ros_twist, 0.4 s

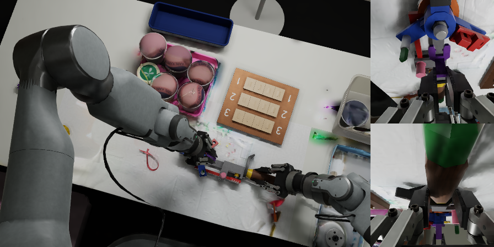R 335 -112 17, 4 71 -71, -100 5 0, 28. L 340 12 72, -2 -50 -87, 100 -5 1, 11. Camera 142 42 1317, 22 6 -97, 26 -97 0

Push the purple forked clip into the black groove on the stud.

right_twist: {linear: {x: 0.000, y: 0.000, z: 0.000}, angular: {x: 0.00, y: 0.00, z: 0.00}}
right_gripper: {position: 0.000}
left_twist: {linear: {x: 0.003, y: 0.021, z: 0.006}, angular: {x: -0.03, y: 0.02, z: -0.03}}
left_gripper: {position: 0.000}
